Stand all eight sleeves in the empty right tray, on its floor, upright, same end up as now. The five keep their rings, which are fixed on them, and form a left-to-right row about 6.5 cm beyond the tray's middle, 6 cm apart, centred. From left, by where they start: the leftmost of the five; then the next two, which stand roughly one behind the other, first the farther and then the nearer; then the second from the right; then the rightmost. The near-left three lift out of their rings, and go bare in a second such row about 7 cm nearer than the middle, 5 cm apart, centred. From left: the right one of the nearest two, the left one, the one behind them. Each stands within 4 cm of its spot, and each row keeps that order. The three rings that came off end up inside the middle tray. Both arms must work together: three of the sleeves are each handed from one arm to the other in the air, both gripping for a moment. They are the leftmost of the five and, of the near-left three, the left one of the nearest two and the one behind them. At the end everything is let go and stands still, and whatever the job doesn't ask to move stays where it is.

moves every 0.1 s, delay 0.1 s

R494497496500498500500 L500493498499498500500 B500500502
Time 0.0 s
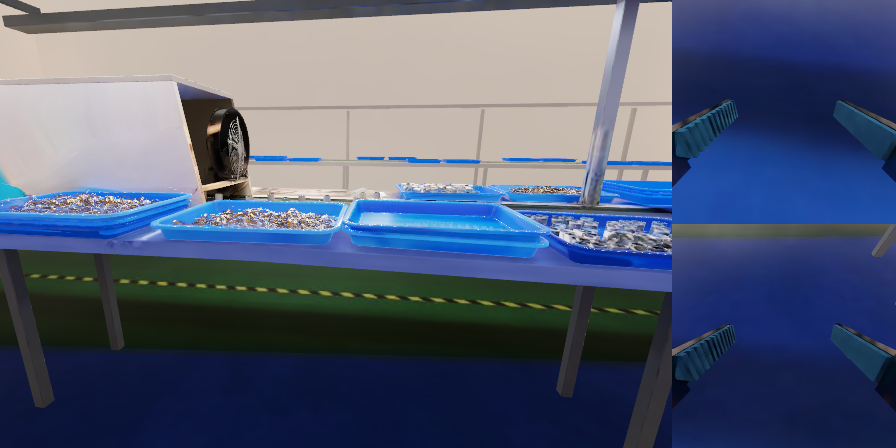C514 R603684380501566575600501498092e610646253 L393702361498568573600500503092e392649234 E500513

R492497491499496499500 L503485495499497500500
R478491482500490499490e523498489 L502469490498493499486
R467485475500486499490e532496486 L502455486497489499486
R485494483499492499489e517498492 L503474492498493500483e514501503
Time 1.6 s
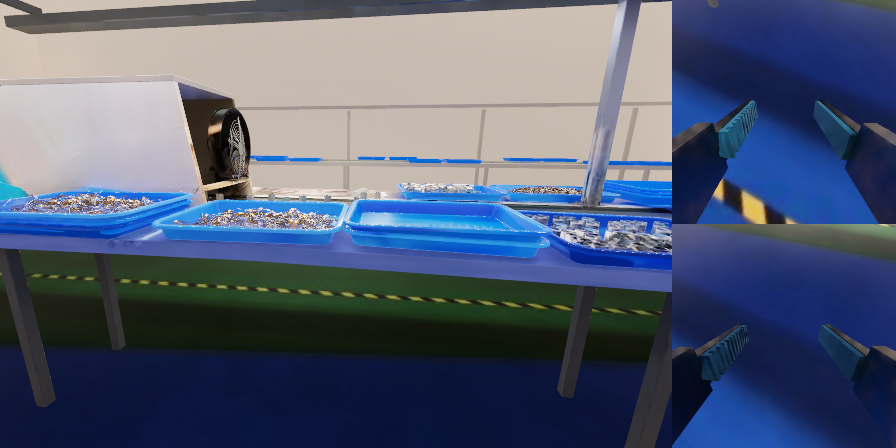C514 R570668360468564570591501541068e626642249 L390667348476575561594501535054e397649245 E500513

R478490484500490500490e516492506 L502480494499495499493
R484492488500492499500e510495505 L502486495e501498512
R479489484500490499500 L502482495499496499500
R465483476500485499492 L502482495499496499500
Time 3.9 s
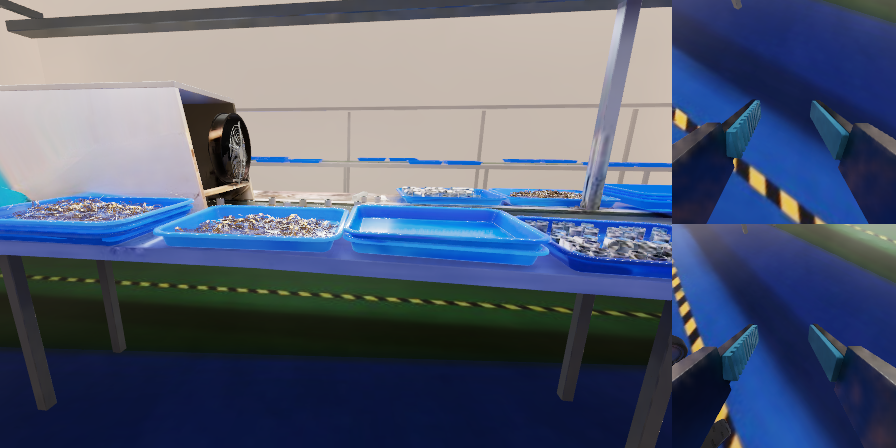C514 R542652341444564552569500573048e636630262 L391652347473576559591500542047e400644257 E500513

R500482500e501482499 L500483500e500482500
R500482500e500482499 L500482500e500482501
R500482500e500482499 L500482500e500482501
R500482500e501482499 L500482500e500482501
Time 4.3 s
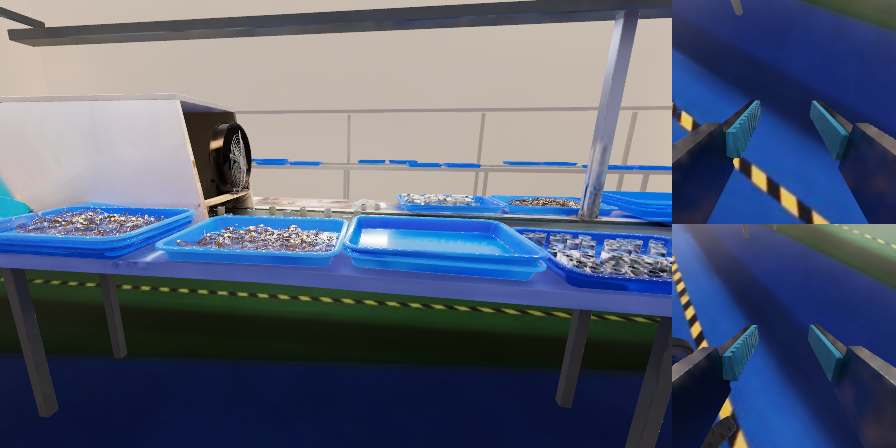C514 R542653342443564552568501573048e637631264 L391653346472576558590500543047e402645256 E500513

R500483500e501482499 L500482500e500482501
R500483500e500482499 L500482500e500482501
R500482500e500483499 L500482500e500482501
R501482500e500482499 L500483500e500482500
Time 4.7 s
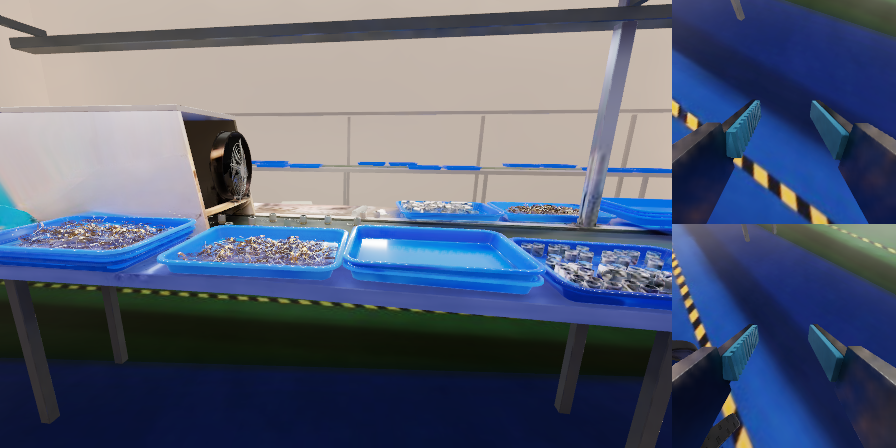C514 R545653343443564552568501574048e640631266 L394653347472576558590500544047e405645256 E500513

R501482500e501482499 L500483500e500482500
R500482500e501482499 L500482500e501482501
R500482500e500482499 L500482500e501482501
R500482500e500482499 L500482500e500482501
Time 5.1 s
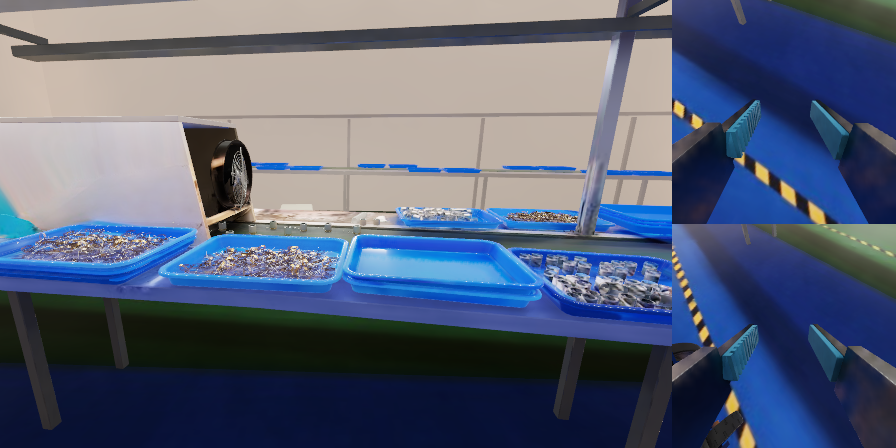C514 R542653342444564553569501572048e636631263 L391654349473576559591500542047e400645258 E500513

R500483500e500482499 L500482500e500482501
R500483500e501482499 L500482500e500482501
R500482500e500482500 L500483500e500482501
R500482500e500482499 L500483500e500482500
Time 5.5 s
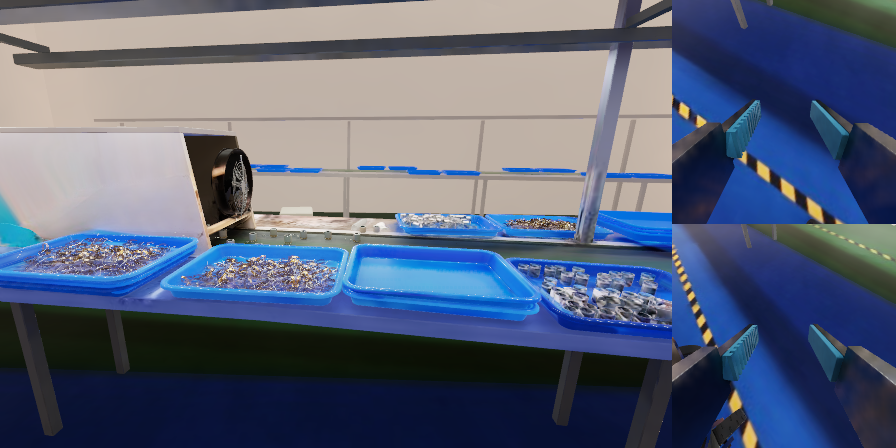C514 R543654342444564552569501573048e637631263 L392654347472576559590500543047e401646257 E500513

R500482500e500482499 L500482500e501482501
R500482500e500482500 L500482500e501482501
R500483500e501482499 L500482500e500482501
R500482500e500482499 L500482500e500482501
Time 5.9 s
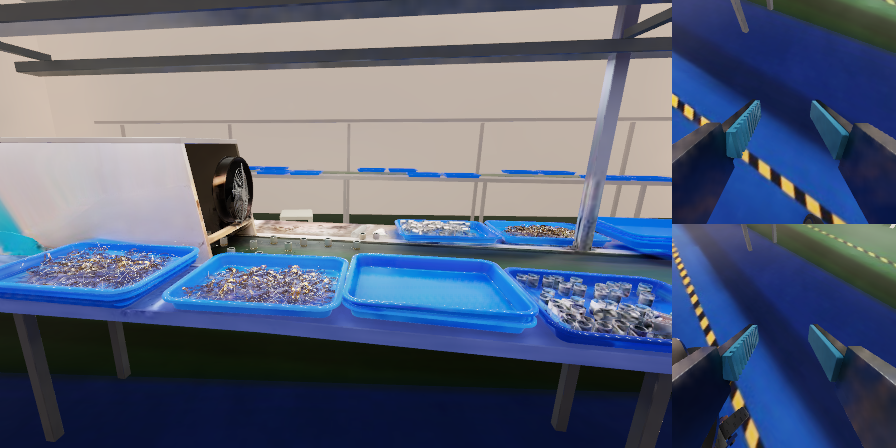C514 R543652343444564552569501573048e638629264 L392652348472576559590500543047e402644258 E500513

R500482500e500482499 L500482500e500482501
R500482500e500482499 L500483500e500482501
R500482500e500482499 L500483500e500482501
R500482500e501482499 L500482500e500482501
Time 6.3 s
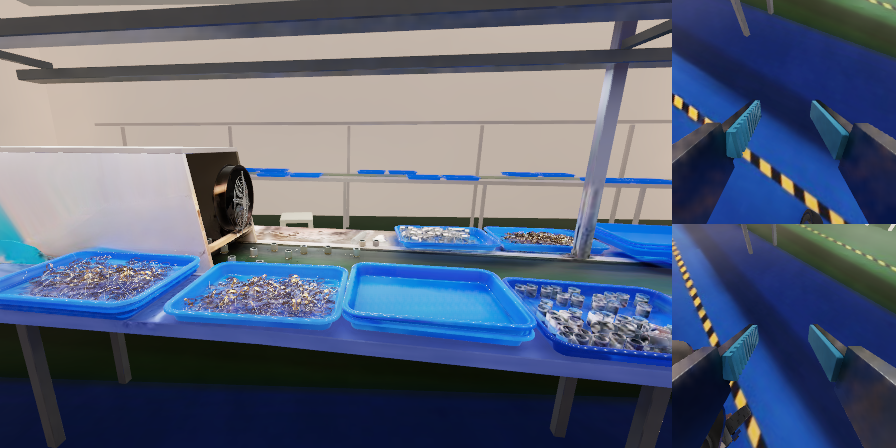C514 R543650341443564552568501574048e638627264 L391650345472576558590500544047e402641255 E500513

R500482500e501482499 L500482500e501482501
R500483500e500482499 L500482500e501482501
R500483500e501482499 L500482500e500482501
R500482500e500482499 L500482500e500482501
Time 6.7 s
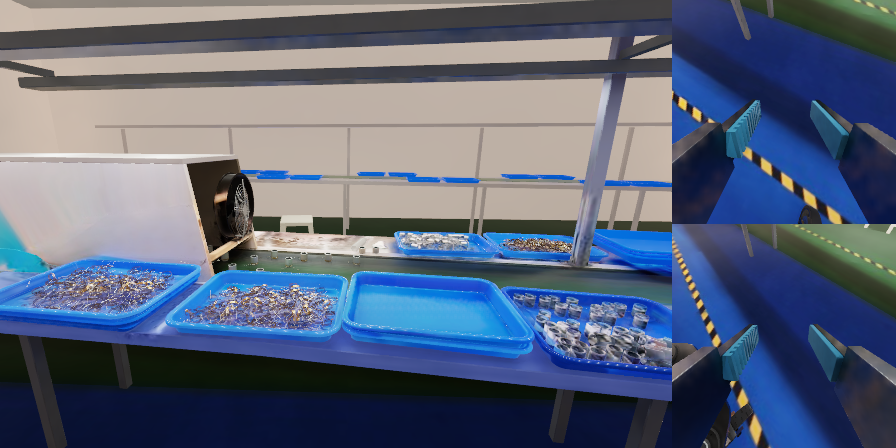C514 R540654340443564551568501574048e636631263 L389654344472576558590500544047e400645254 E500513

R500482500e500482499 L500482500e500482501
R500482500e500482499 L500482500e500482501
R500482501e501482500 L500483500e500482500
R500482500e501482500 L500483500e500482500
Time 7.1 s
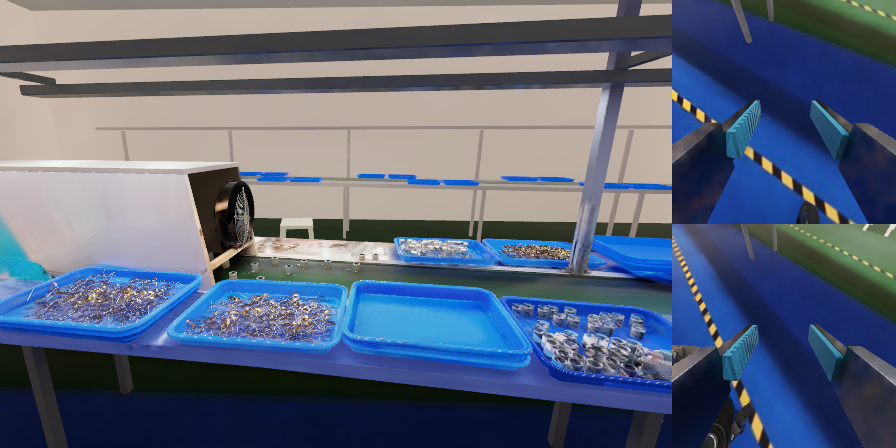C514 R538655343443564552568501573048e633633265 L387655347472576558590500543047e397647256 E500513

R500482500e501482499 L500482500e501482501
R500483500e500482499 L500482500e501482501
R500483500e500482499 L500482500e500482501
R500482500e500482499 L500482500e500482501
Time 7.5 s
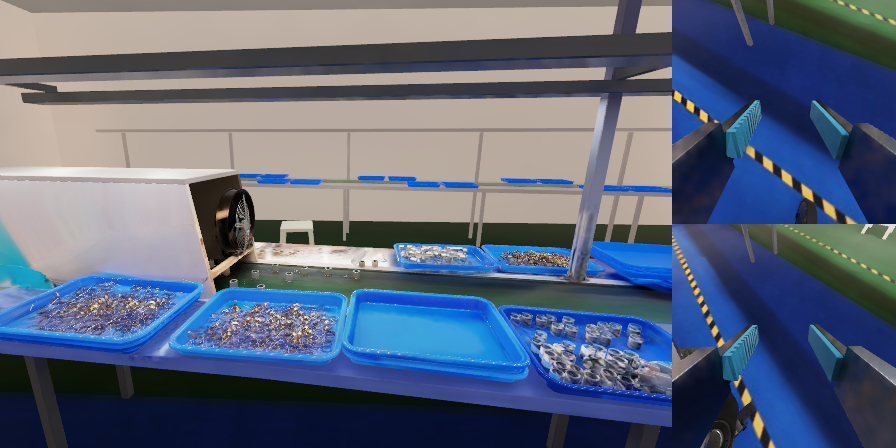C514 R543651346444564552568501573048e638629268 L392652350472576558590500543047e402643260 E500513

R500482500e500482499 L500482500e500482501
R500482500e500482499 L500483500e500482500
R500482500e500482499 L500483500e500482500
R500482500e501482499 L500482499e500482501
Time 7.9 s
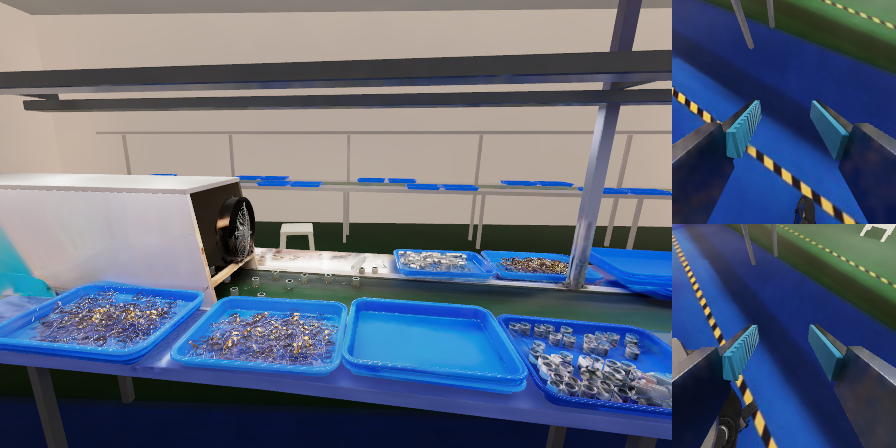C513 R543652343444564552569501573048e637629264 L392652349473576559591500542047e402644259 E500513

R500482500e501482499 L500482500e501482501
R500482500e501482499 L500483500e501482501
R500482500e501482499 L500482500e500482501
R500483500e500483499 L500482500e500482501
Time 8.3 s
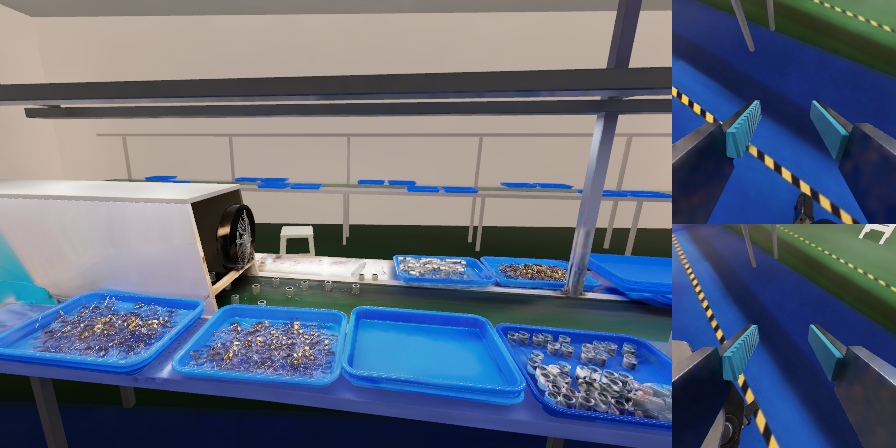C513 R541651341444564552568501573048e636628263 L390651346472576559590500543047e400643256 E500513

R500483500e500483499 L500482500e500482501
R500482500e501482499 L500482500e500482501
R500482500e501482499 L500482500e500482501
R500482500e501482499 L500483500e501482501
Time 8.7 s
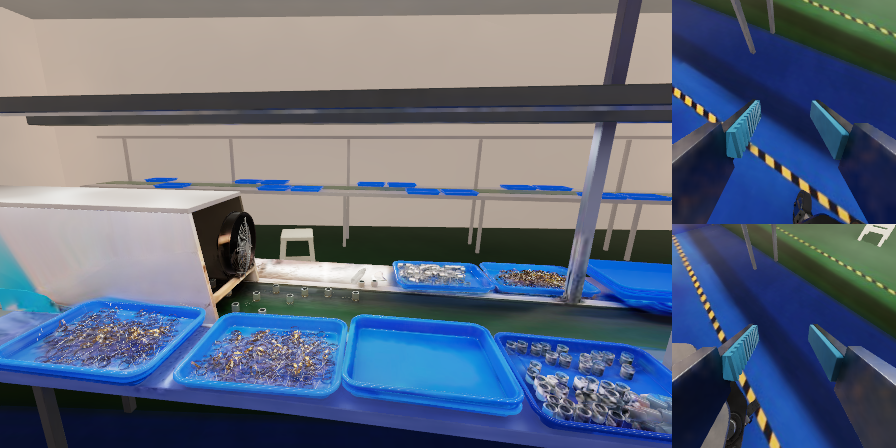C514 R542654346444564552568501573048e638632268 L391655351472576558590500543047e402646260 E500513

R500482500e501482499 L500483500e501482501
R500483500e500482499 L500482500e500482501
R500483500e500482499 L500482500e500482501
R500482500e500482499 L500482500e500482501
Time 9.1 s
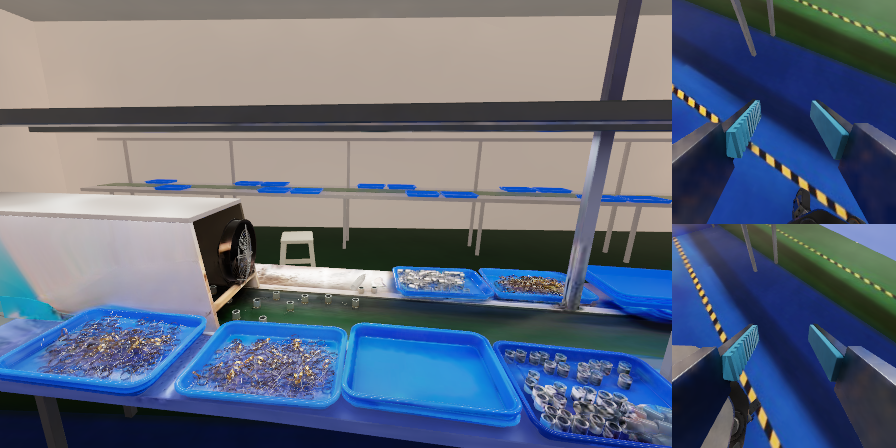C513 R546655344444564553569501572048e640633264 L395655350473576559591500542047e404648259 E500513

R500488500e500488499 L500488500e500488501
R500495500e501495499 L500495500e500495501
Re501499498 Le500498500
Re500499498 Le500499500
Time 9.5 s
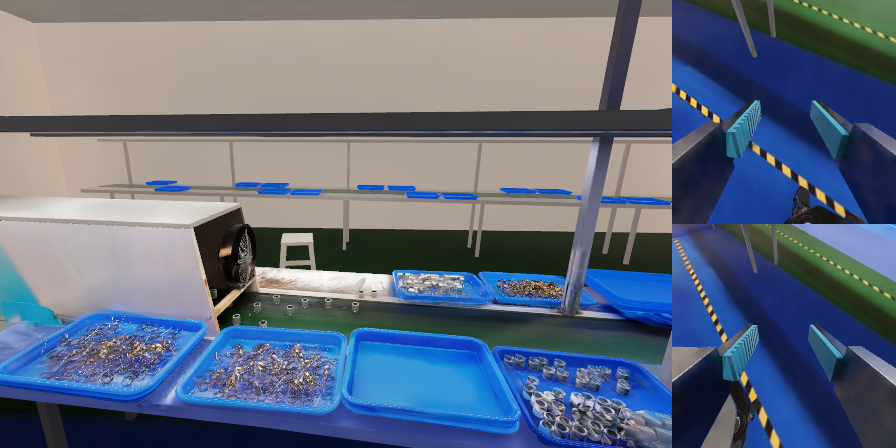C514 R547653343444564552568500573048e643630265 L396654347472576558590500544047e407644257 E500513

Re501499498 Le500499499
Re501499498 Le500499499
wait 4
R500493500e500493499 L500493500e500492501
R500486500e500486499 L500486500e500485501
R500482500e501482499 L500482500e500482501
R500482500e501482499 L500482500e500482501
R501482500e501482499 L500482500e500482500
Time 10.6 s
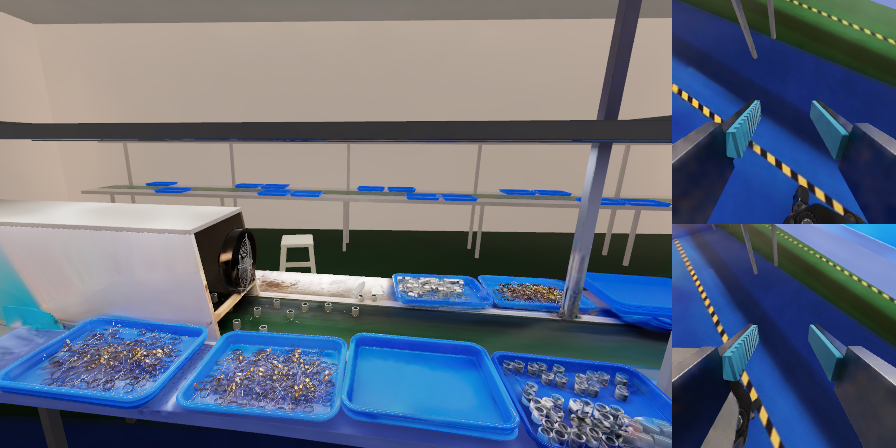C514 R542654340444564552569500573048e636632261 L390655346473576558591500542047e400646256 E500513

R500482500e501482499 L500482500e500482500
R500482500e500482499 L500482500e500482501
R500482500e500483499 L500483500e500482501
R500482500e500482499 L500483500e501482500
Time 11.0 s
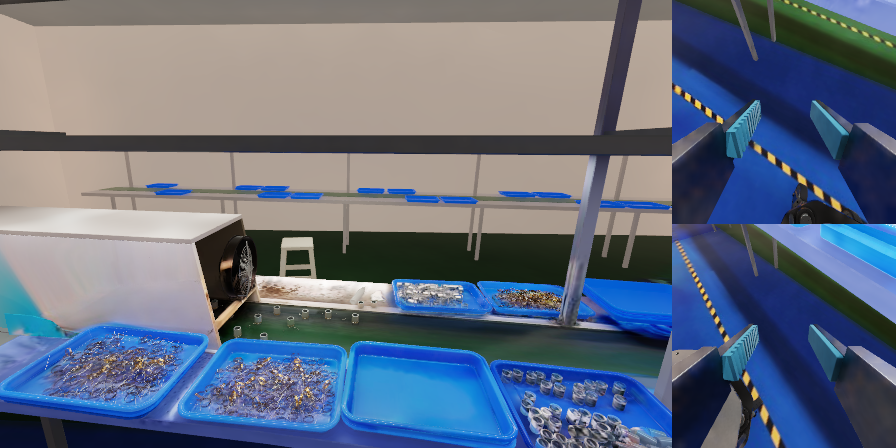C514 R542655341445564553569500572048e636633261 L391656348473576559591500542047e400647257 E500513

R500483500e501482499 L500482500e501482501
R500483500e501482499 L500482500e500482501
R500482500e501482499 L500482500e500482501
R500482500e500482499 L500482500e500482501
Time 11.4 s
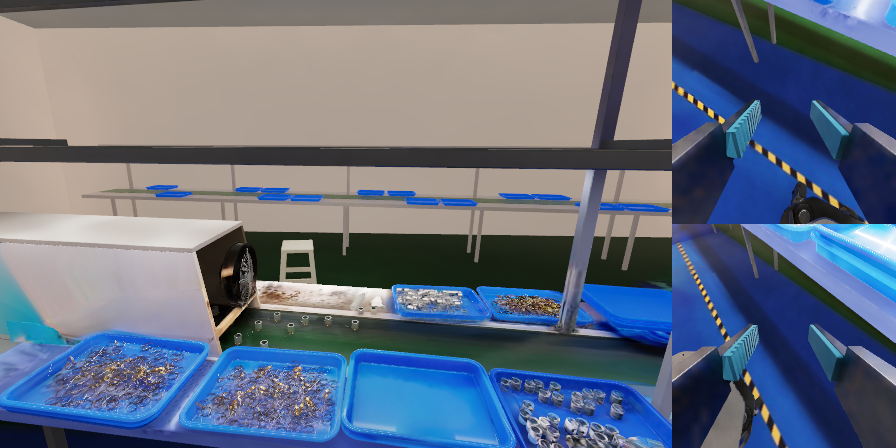C513 R541651343444564552568500573048e636629265 L390652347472576558590500543047e401643257 E500513

R500482500e500482499 L500482500e500482501
R500482500e501482499 L500482500e500482501
R500482500e501482499 L500482500e500482501
R500482500e500482499 L500482500e501482501
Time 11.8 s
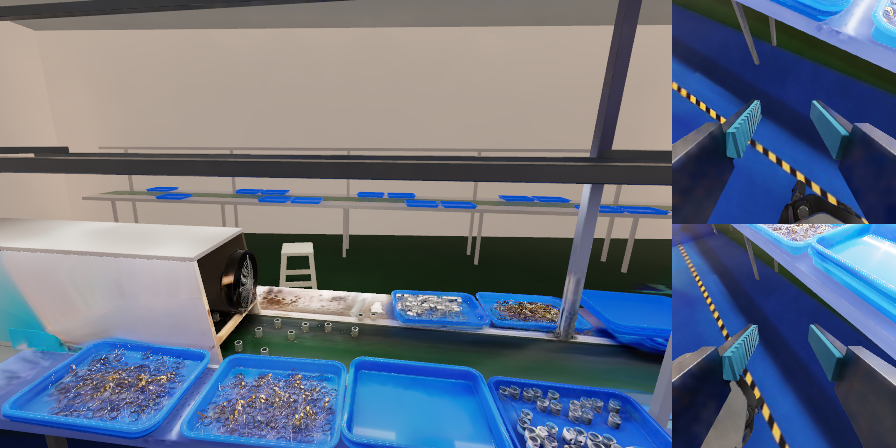C514 R543653337444564552569500573048e637631258 L392654342473576558590500543047e402645252 E500513

R500482500e500482499 L500482500e501482500
R500482500e501482499 L500482500e500482501
R500482500e501482499 L500483500e500482501
R500483500e500482499 L500483500e500482501
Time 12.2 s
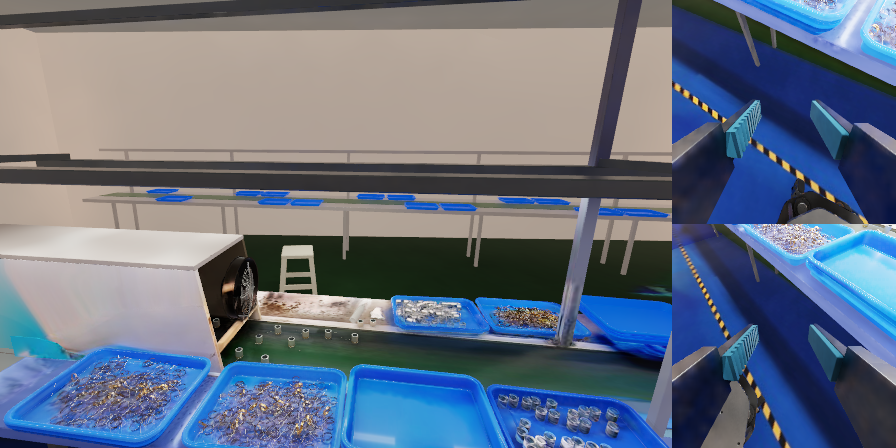C514 R542654341444564553569500572048e636633262 L391655347473576559591500542047e400647257 E500513

R500487500e500486499 L500486500e500486501
R500493500e501493499 L500493500e500493501
Re500497498 Le500496499
Re500497497 Le500497498
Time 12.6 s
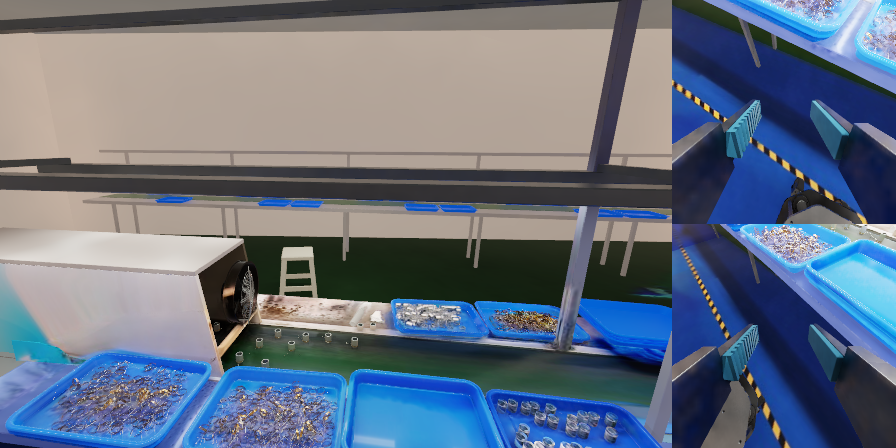C514 R543654343444564552568500573048e638632264 L392655347472576558590500543047e402647258 E502516

Re500497497 Le500497498
Re500497497 Le500497498
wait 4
E572720
E572720
E526674
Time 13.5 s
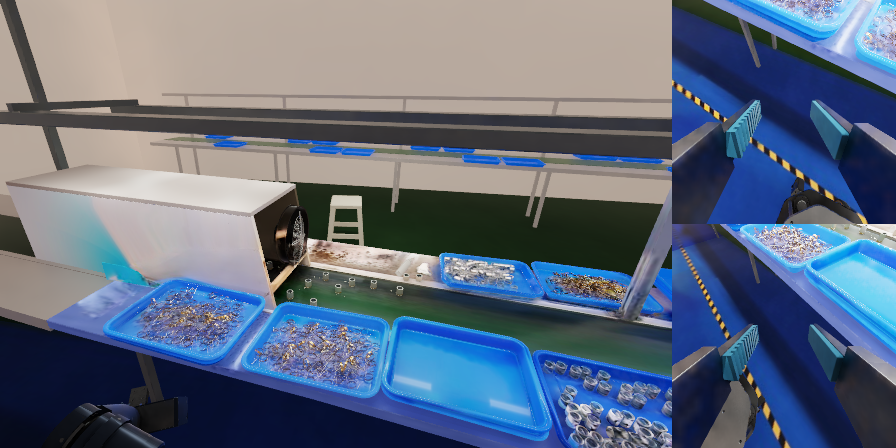C523 R554653331453564561579500561048e635631238 L406654360482576562596500528047e401646270 E510531

E502604
E501532
hold
hold
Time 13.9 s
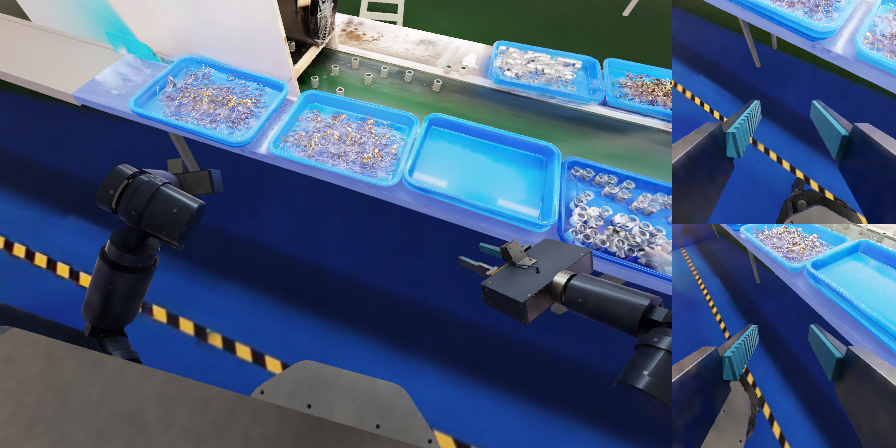C557 R569639322459564565584500554048e642617223 L424640364488576563598500519047e412632275 E514557

hold
B505499498
B510499497
B515498496
B518497496
B520497495
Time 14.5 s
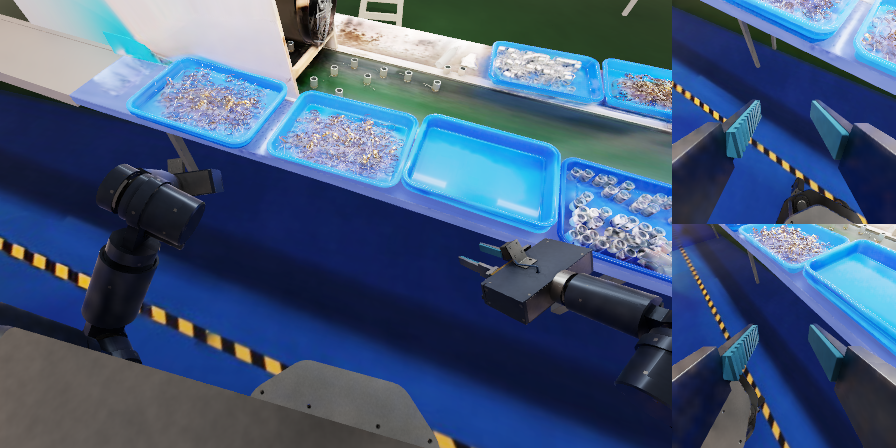C557 R570639323459564565585500553048e642617224 L425640365488576563598500519047e412632276 E514557

B520497495
B520497495
B520497495
B520496495
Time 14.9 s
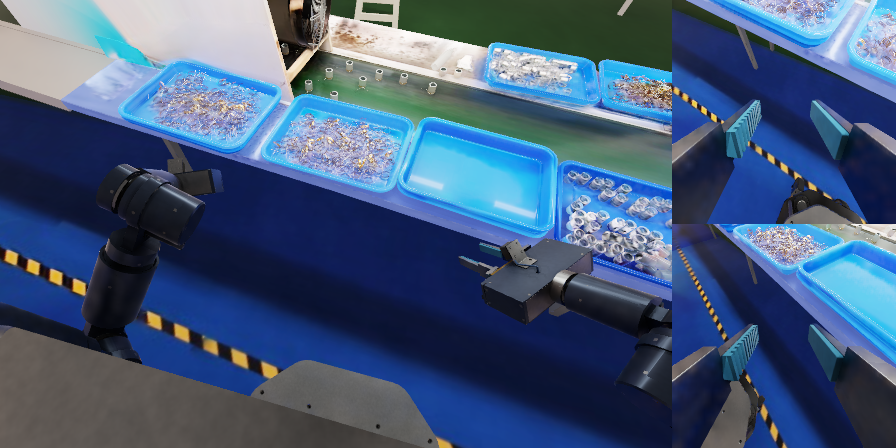C558 R568639325459564565584500554048e641618226 L423640366487576563598500520047e410632277 E514557

B520496495
B520496495
B521497495
B521497495
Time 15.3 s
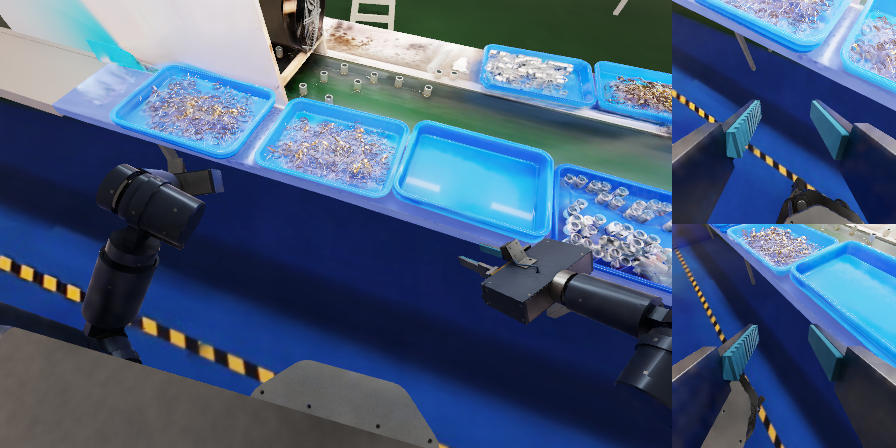C559 R574645321459564565584500554048e647623221 L429646362487576563598500519047e417637273 E514557

B521497495
B520497495
B520496495
B520496495
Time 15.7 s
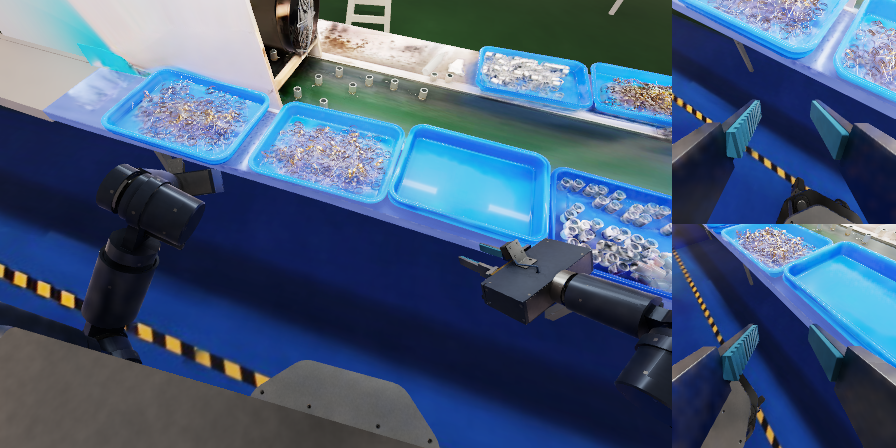C557 R568640324459564565584500554048e640618225 L423641366488576563598500519047e410633277 E514557

B520496495
B520497495
B520497495
B520497495
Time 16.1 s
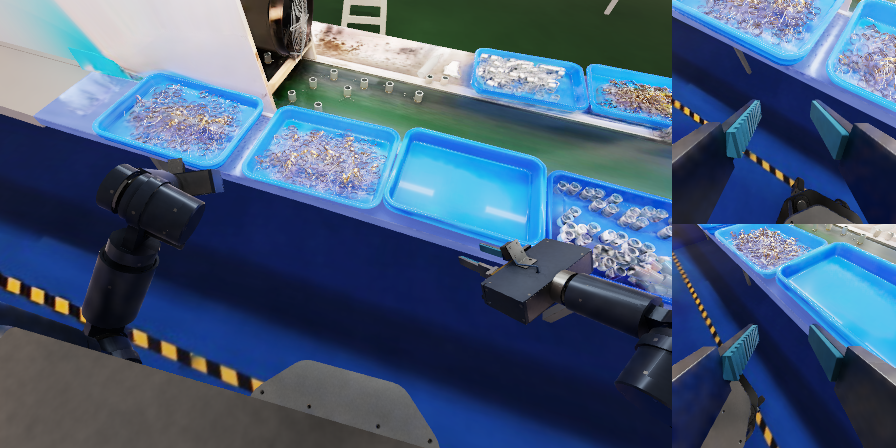C558 R571637321460564565585500553048e642615221 L426638365488576563598500518047e412630276 E514557

B520497495
B521497495
B521497495
B521496495
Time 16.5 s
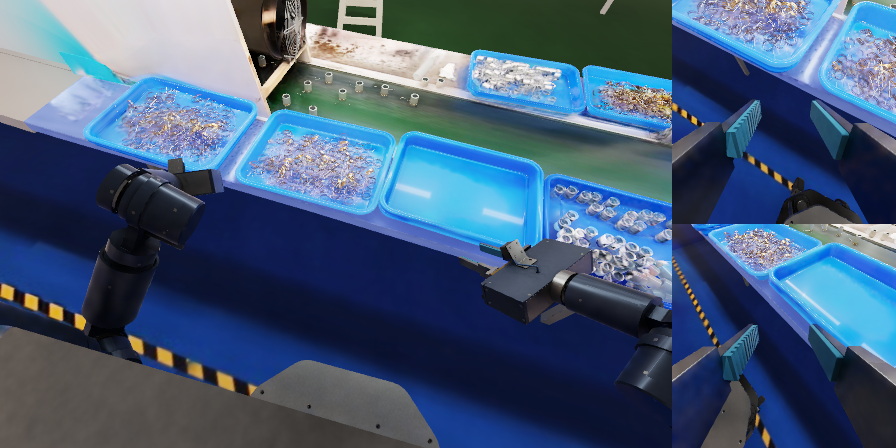C557 R567640323458564564584500554048e640618224 L422641364487576563598500520047e410633275 E514557

B520496494
B520496495
B520497495
B520497495
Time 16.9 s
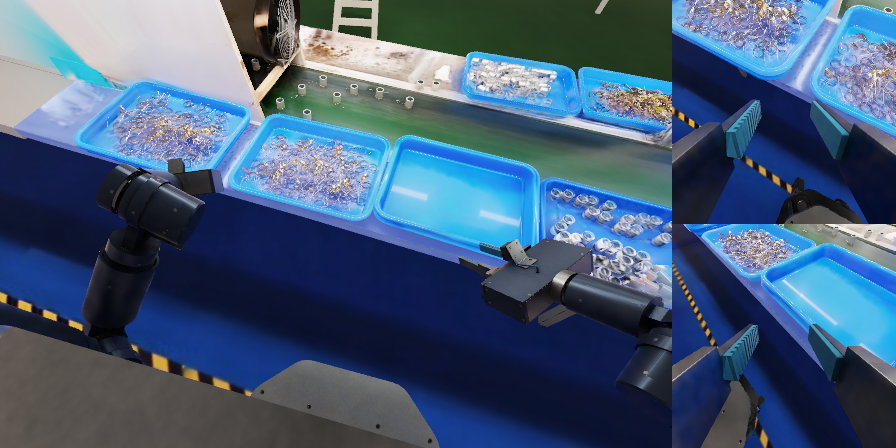C558 R568642322459564565585500553048e639621222 L423643366488576563598500518047e410635277 E514557

B520497495
B520497495
B520496495
B521496495
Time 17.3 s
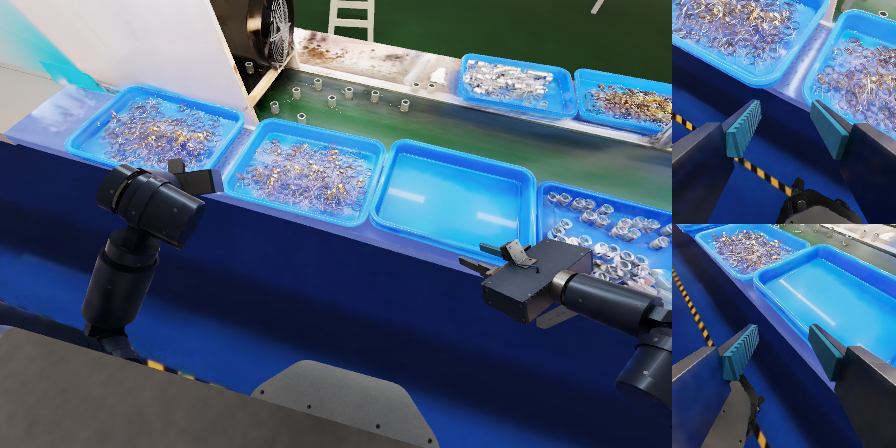C557 R562641326459564565585500553048e634619226 L417642368488576563598500519047e404634279 E514557

B521496495
B521497495
B521497495
B520497494
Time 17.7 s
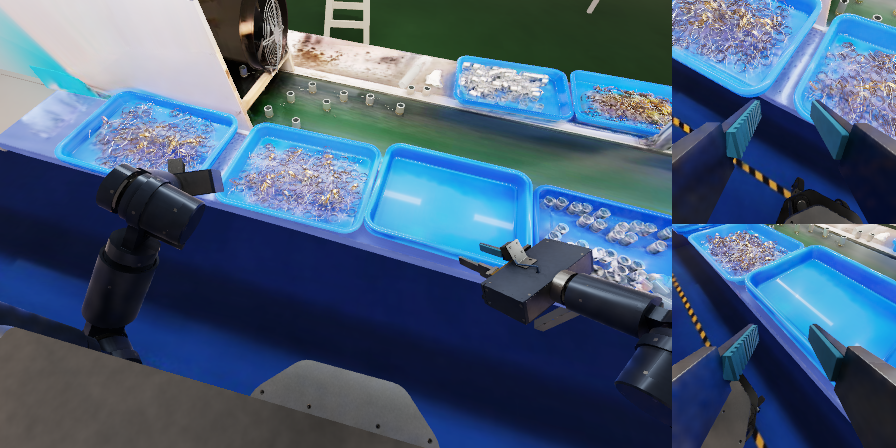C558 R565637322460564565585500553048e636615221 L420638365488576563598500518047e407630276 E514557

B520497495
B520497495
B520497495
B520497495
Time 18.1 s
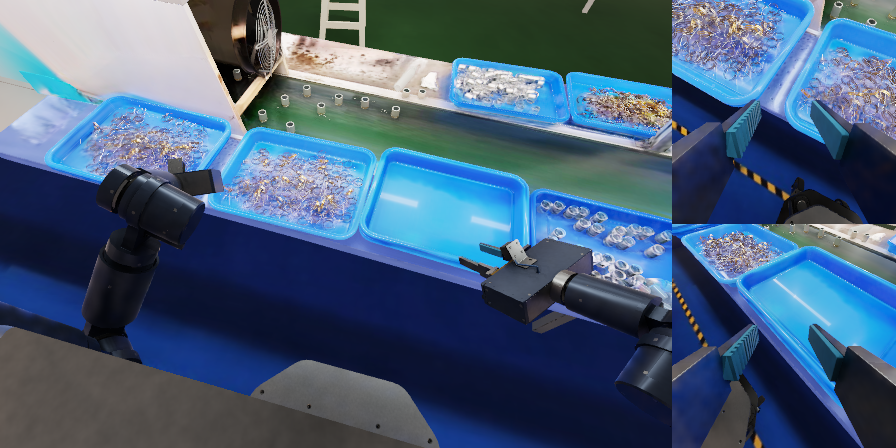C557 R569639323459564565585500553048e641617224 L424640366488576563598500519047e411632277 E514557

B520496495
B520496495
B520496495
B521497494
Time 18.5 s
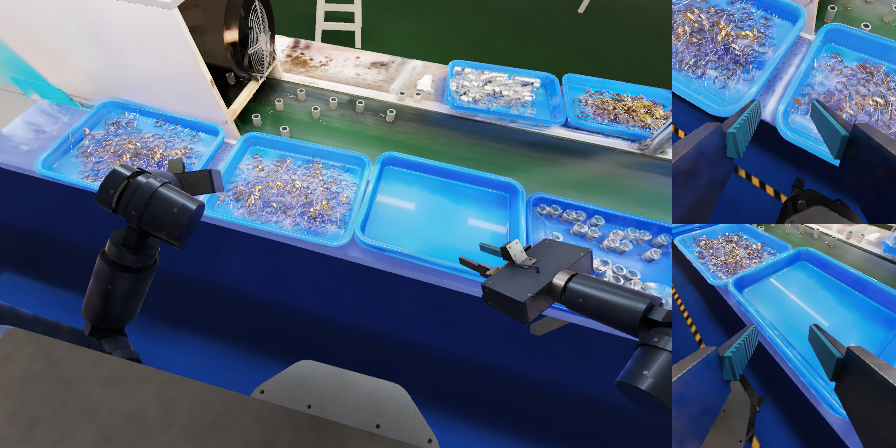C557 R569639325459564565585500553048e641617225 L424640368488576563598500519047e411632279 E514557

B521497494
B521497495
B521497495
B520497495
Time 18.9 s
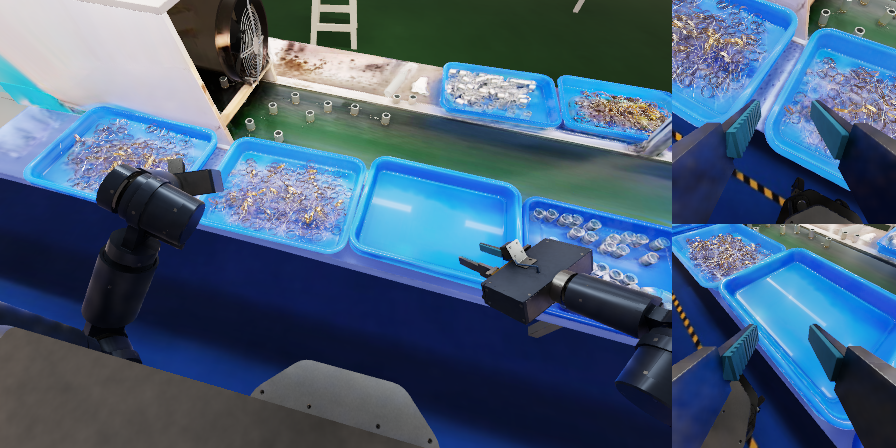C558 R569641323459564565585500553048e641619223 L424642365488576563598500519047e411634276 E514557

B520497495
B520497495
B520497495
B520496495
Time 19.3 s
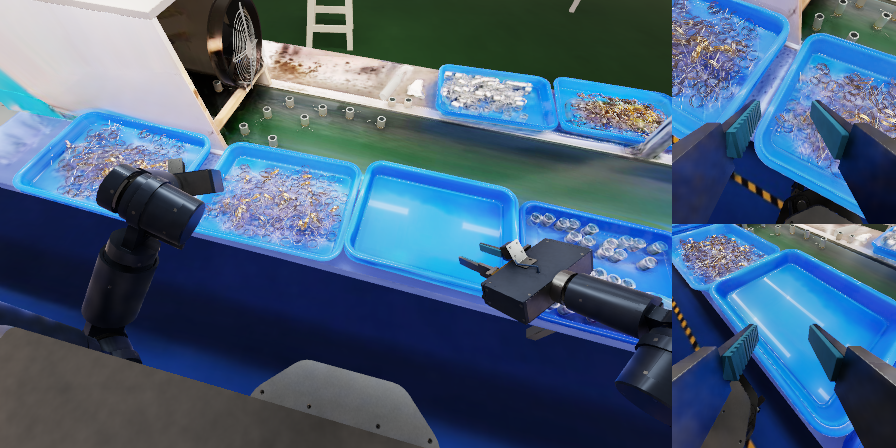C558 R568640323459564565584500554048e640618224 L422641365488576563598500519047e410633276 E514557

B520496495
B520496495
B521497495
B521497495
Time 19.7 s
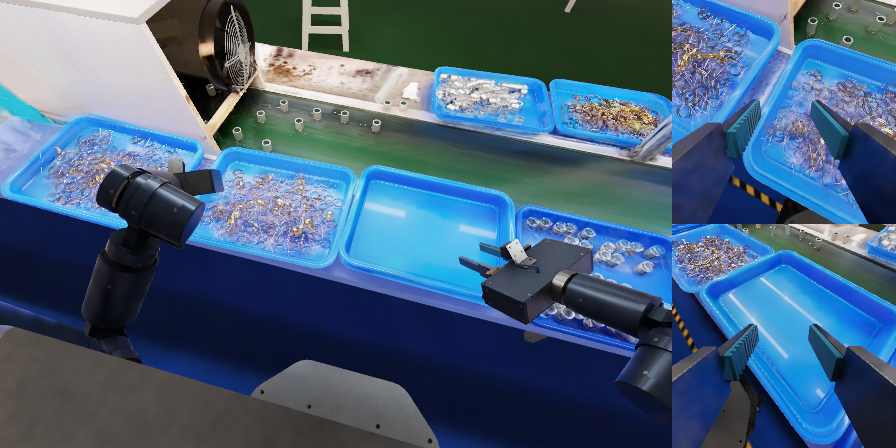C557 R570639325458564565584500554048e643617226 L425640366487576563598500520047e412631277 E514557

B521497495
B521497495
B520497495
B520497495
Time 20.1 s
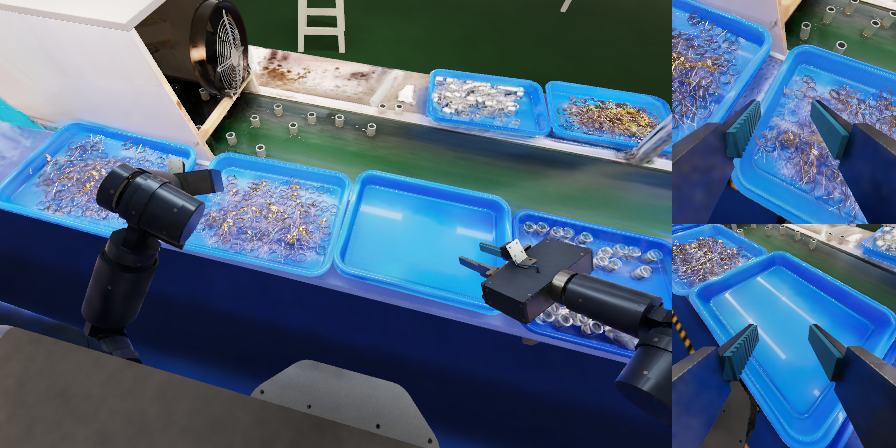C558 R568640324459564565584500554048e640618224 L423641366488576563598500519047e410633277 E514557

B520497495
B520497495
B520497494
B520496495
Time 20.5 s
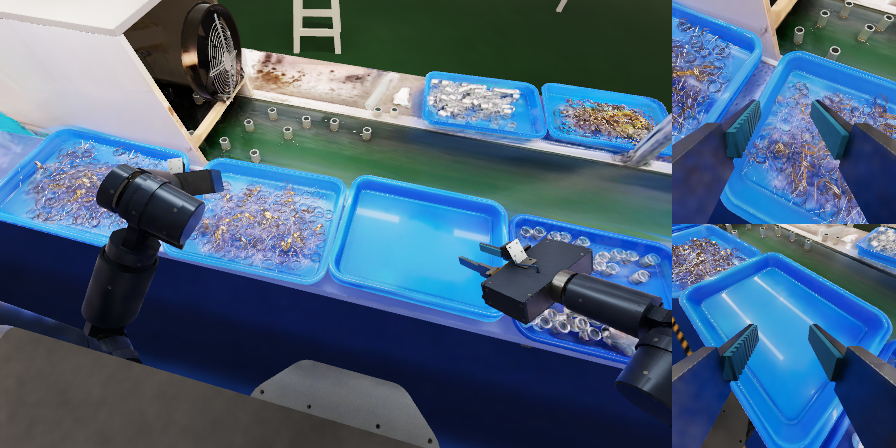C557 R570639325459564565584500554048e643617226 L425640367488576563598500519047e413632278 E514557

B521496495
B521496495
B521497495
B521497495
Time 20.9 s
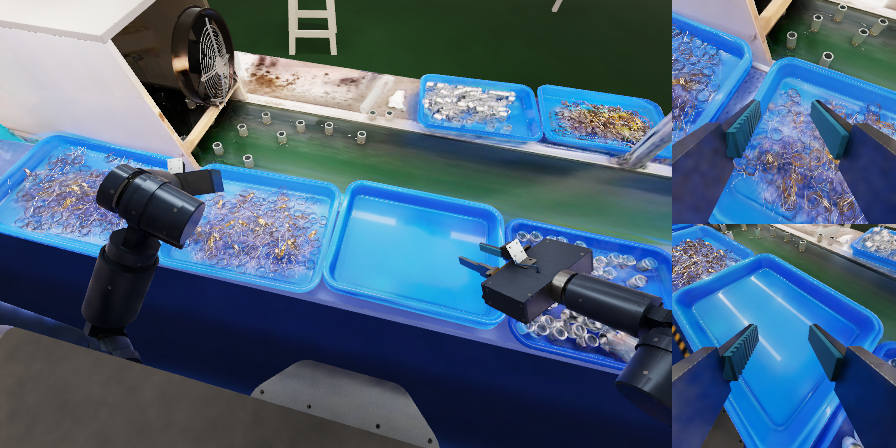C558 R572641319458564564584500555048e645619221 L426642360487576563598500520047e415634270 E514557

B520497495
B520497495
B520497494
B520497494
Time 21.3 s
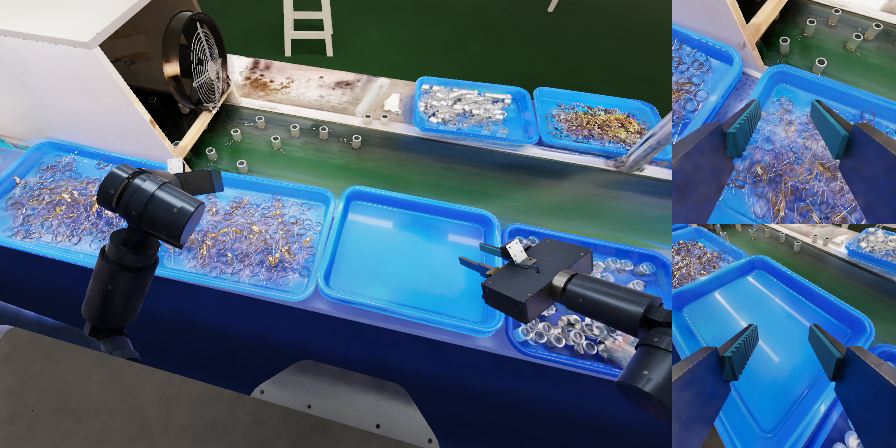C558 R567641322459564565585500553048e638620222 L422642365488576563598500519047e408634276 E514557

B520497495
B520497495
B520497495
B521497495
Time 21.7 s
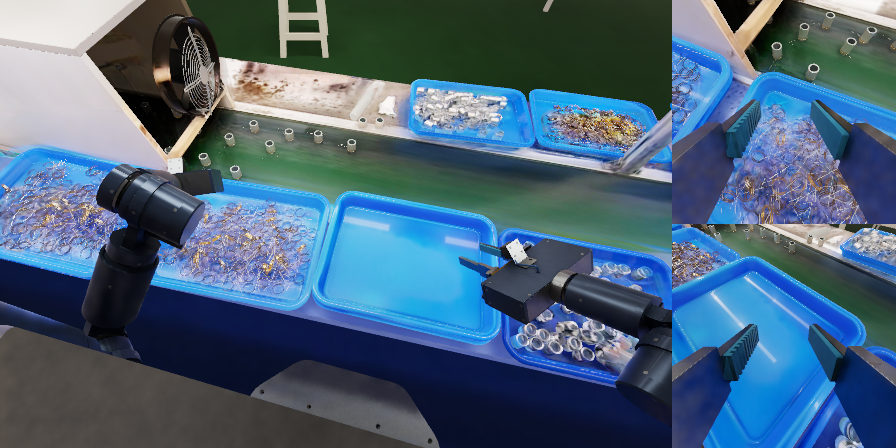C558 R569638321459564565585500553048e640616221 L424639364488576563598500518047e411631275 E514557

B521497495
B521497495
B521497495
B520497495
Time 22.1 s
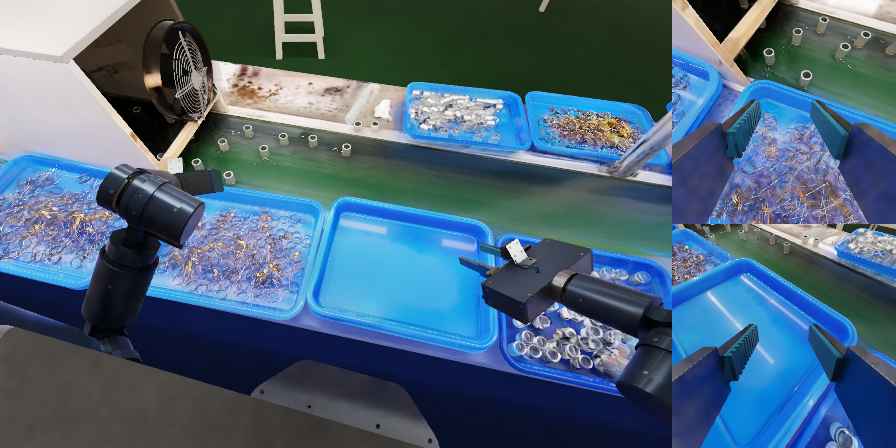C558 R569639324458564565584500554048e642618225 L423640365487576563598500520047e411632276 E514557

B520496495
B520496495
B520496495
B521497495
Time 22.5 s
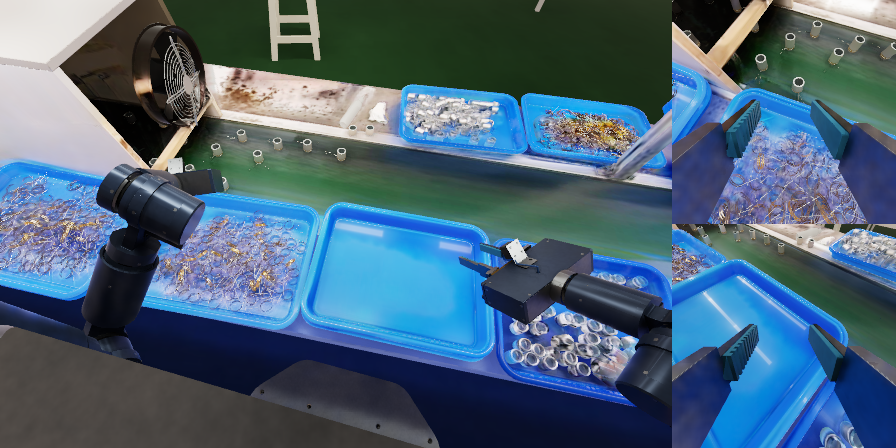C559 R569641322458564564584500554048e643620224 L424642363487576563598500520047e412634273 E514557

B521497495
B521497495
B520497494
B520497494
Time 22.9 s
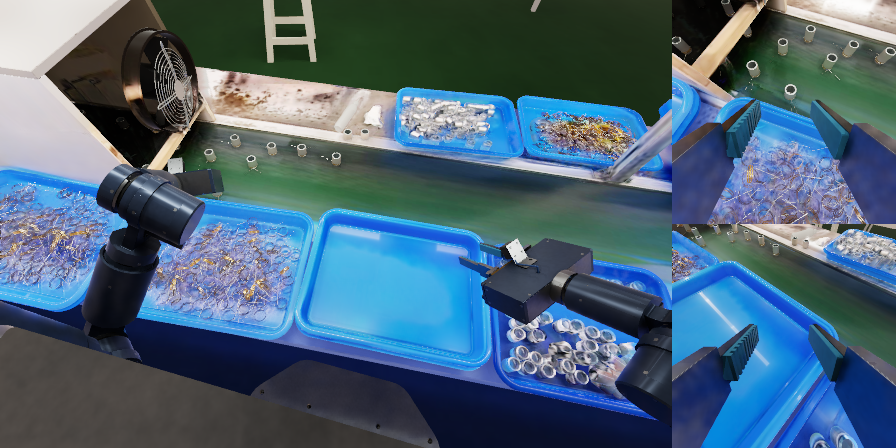C558 R568641322459564565585500553048e640620223 L423643365488576563598500519047e410634276 E514557

B520497495
B520497495
B521497495
B521497495
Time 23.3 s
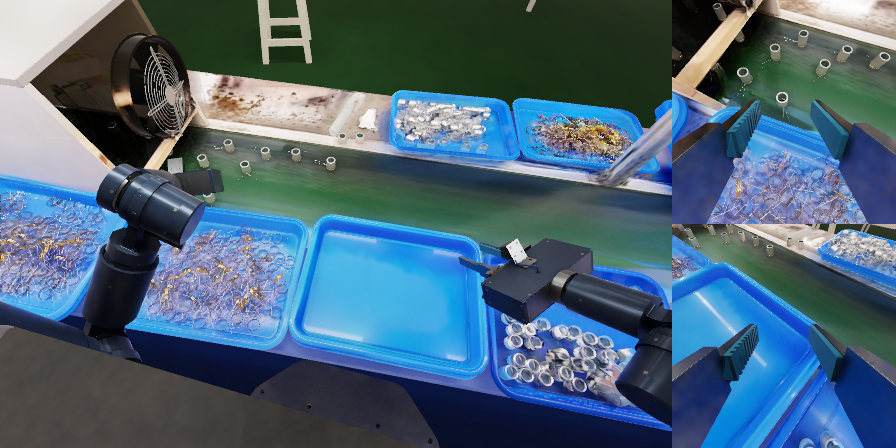C557 R566640323459564565585500553048e638618223 L421641365488576563598500519047e408632276 E514557

B521497495
B520497495
B520497495
B520497495
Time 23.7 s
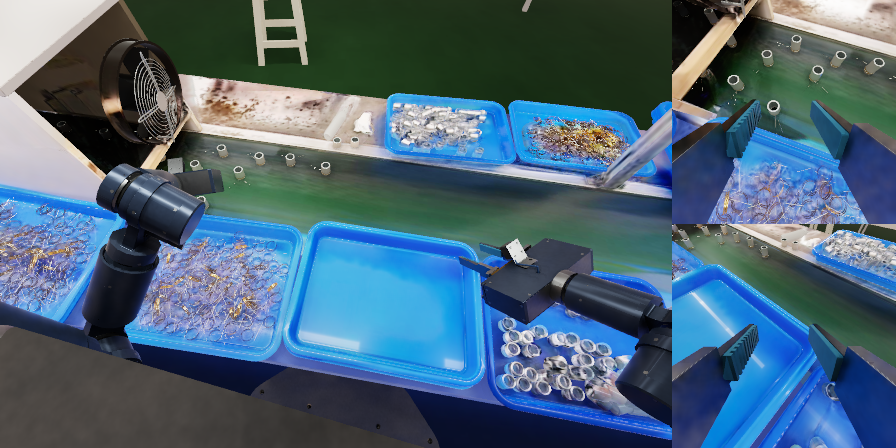C557 R569638325459564565585500553048e640617226 L424640368488576563598500519047e411631279 E514557

B520497495
B516497496
B511498497
B506499498
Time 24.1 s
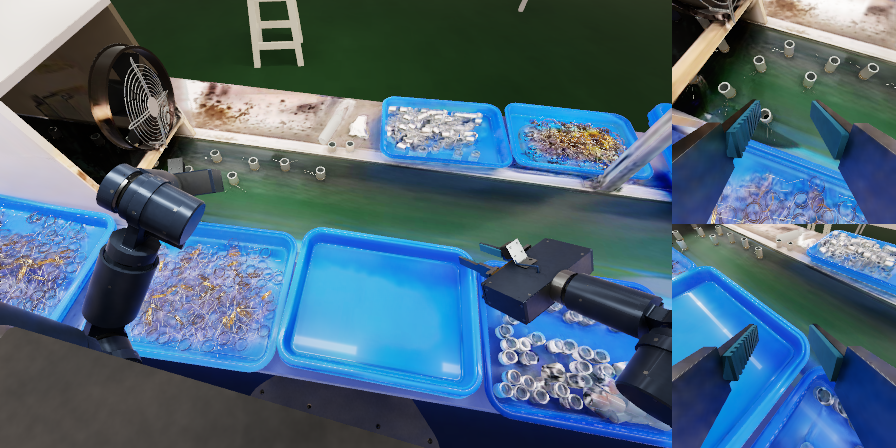C558 R563641322459564565585500553048e635620222 L419643365488576563598500518047e405634276 E514557

hold
hold
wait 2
L495503497496505500500
L489507494493509499500
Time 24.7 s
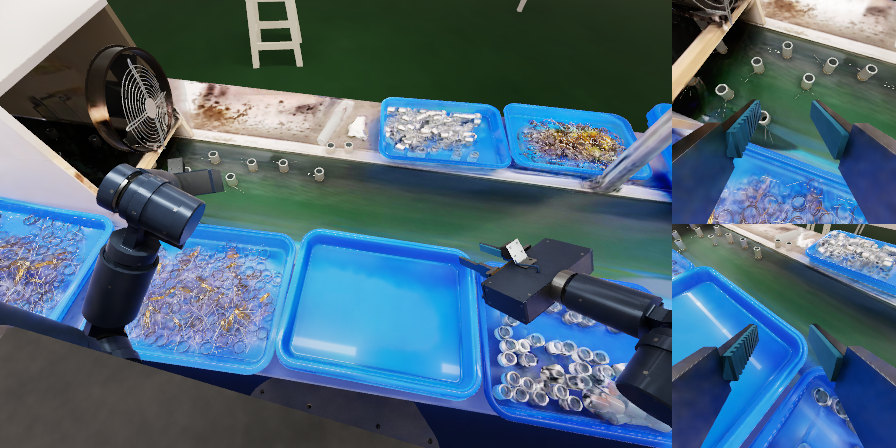C558 R563641321459564565585500553048e635620221 L418643364491578562599500515047e402634277 E514557

L481513490487516499500
L474519486481523500500
L477519491485519500500
L483518498489514501500
